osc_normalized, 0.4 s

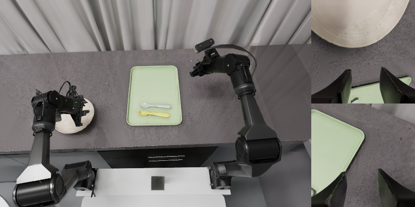R 376 -204 221, 65 29 -71, 48 -87 8, 36. L 239 280 125, 45 -14 -88, 89 21 41, 35. Camera -176 -26 798, 54 1 -84, 0 -100 -1

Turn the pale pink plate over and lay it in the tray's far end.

[0.000, 0.000, 0.000, 0.000, 0.000, 0.000, 0.27, -0.197, 0.196, -0.089, 0.137, -0.063, 0.106, 0.27]
